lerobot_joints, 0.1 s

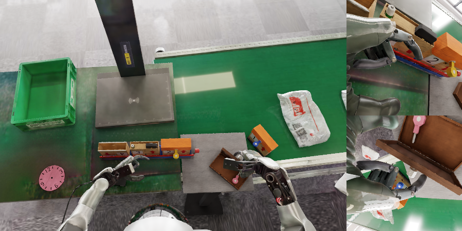R joints -17 -48 12 -104 5 47 25, 357 -345 133, -30 22 -93, 95 17 -27, 87, tips 23 96 127, 21 196 117, 2 108 56, -15 114 66, -36 110 60. L joints -20 17 -31 -76 -4 -23 -17, 358 107 130, -28 -89 -37, -94 33 -9, 69, tips 22 -101 130, 23 -183 126, 2 -109 60, -15 -115 69, -37 -114 64. Camera 73 -34 1300, 43 -1 -90, -3 -100 -1
{"right_j1.pos": -16.9, "right_j2.pos": -47.8, "right_j3.pos": 11.7, "right_j4.pos": -103.9, "right_j5.pos": 5.2, "right_j6.pos": 47.4, "right_j7.pos": 24.7, "right_grip.pos": 95, "right_thumb_x.pos": 22.9, "right_thumb_y.pos": 96.1, "right_thumb_z.pos": 127.0, "right_index_x.pos": 21.3, "right_index_y.pos": 196.2, "right_index_z.pos": 117.5, "right_middle_x.pos": 1.8, "right_middle_y.pos": 107.6, "right_middle_z.pos": 56.2, "right_ring_x.pos": -14.9, "right_ring_y.pos": 114.3, "right_ring_z.pos": 65.7, "right_little_x.pos": -36.0, "right_little_y.pos": 109.9, "right_little_z.pos": 60.4, "left_j1.pos": -19.9, "left_j2.pos": 17.0, "left_j3.pos": -31.0, "left_j4.pos": -76.4, "left_j5.pos": -4.1, "left_j6.pos": -23.2, "left_j7.pos": -16.7, "left_grip.pos": 75, "left_thumb_x.pos": 22.0, "left_thumb_y.pos": -101.4, "left_thumb_z.pos": 129.7, "left_index_x.pos": 22.6, "left_index_y.pos": -182.9, "left_index_z.pos": 125.9, "left_middle_x.pos": 1.7, "left_middle_y.pos": -109.1, "left_middle_z.pos": 60.2, "left_ring_x.pos": -14.8, "left_ring_y.pos": -114.9, "left_ring_z.pos": 68.7, "left_little_x.pos": -36.9, "left_little_y.pos": -114.3, "left_little_z.pos": 64.4}

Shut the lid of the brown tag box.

{"right_j1.pos": -13.6, "right_j2.pos": -47.5, "right_j3.pos": 11.6, "right_j4.pos": -108.1, "right_j5.pos": 6.7, "right_j6.pos": 45.3, "right_j7.pos": 27.1, "right_grip.pos": 100, "right_thumb_x.pos": 22.9, "right_thumb_y.pos": 96.3, "right_thumb_z.pos": 126.9, "right_index_x.pos": 21.3, "right_index_y.pos": 195.4, "right_index_z.pos": 117.8, "right_middle_x.pos": 1.8, "right_middle_y.pos": 107.6, "right_middle_z.pos": 56.2, "right_ring_x.pos": -14.9, "right_ring_y.pos": 114.3, "right_ring_z.pos": 65.6, "right_little_x.pos": -36.0, "right_little_y.pos": 109.9, "right_little_z.pos": 60.4, "left_j1.pos": -19.9, "left_j2.pos": 17.0, "left_j3.pos": -31.0, "left_j4.pos": -76.4, "left_j5.pos": -4.1, "left_j6.pos": -23.2, "left_j7.pos": -16.7, "left_grip.pos": 78, "left_thumb_x.pos": 21.9, "left_thumb_y.pos": -102.2, "left_thumb_z.pos": 129.4, "left_index_x.pos": 22.6, "left_index_y.pos": -182.4, "left_index_z.pos": 126.0, "left_middle_x.pos": 1.7, "left_middle_y.pos": -109.1, "left_middle_z.pos": 60.1, "left_ring_x.pos": -14.8, "left_ring_y.pos": -114.9, "left_ring_z.pos": 68.7, "left_little_x.pos": -36.9, "left_little_y.pos": -114.3, "left_little_z.pos": 64.4}
